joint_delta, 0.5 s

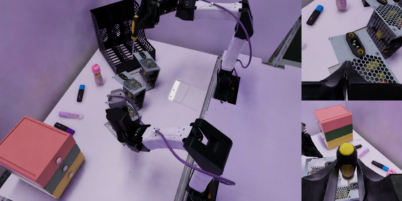R joints 7 87 82 13 -51 9, 415 -120 404, 53 84 9, 85 -53 -5, 26. L joints -8 88 49 24 42 10, 408 140 179, 62 -76 -20, -78 -63 0, 0. Camera 84 595 942, 21 -57 -80, -94 -35 0

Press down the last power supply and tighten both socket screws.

R500500500500500500474 L501518496516510502501
